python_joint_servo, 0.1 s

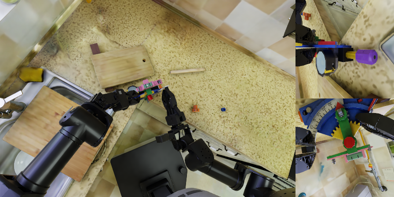R joints 14 -23 37 -114 54 37 -25, 459 -157 114, 100 -3 4, -5 -34 94, 13. L joints -73 37 -90 -88 -133 -24 36, 483 -28 83, 3 -70 -71, 100 3 1, 6. Camera 363 79 799, 13 -20 -97, -36 -92 14
right.servo_j([0.237, -0.408, 0.648, -1.991, 0.950, 0.639, -0.430])
right.gripper.move(0.013)
left.servo_j([-1.282, 0.644, -1.571, -1.532, -2.317, -0.425, 0.637])
left.gripper.move(0.006)

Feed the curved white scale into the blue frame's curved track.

right.servo_j([0.234, -0.402, 0.643, -1.982, 0.934, 0.631, -0.427])
right.gripper.move(0.000)
left.servo_j([-1.283, 0.641, -1.573, -1.532, -2.315, -0.429, 0.643])
left.gripper.move(0.000)
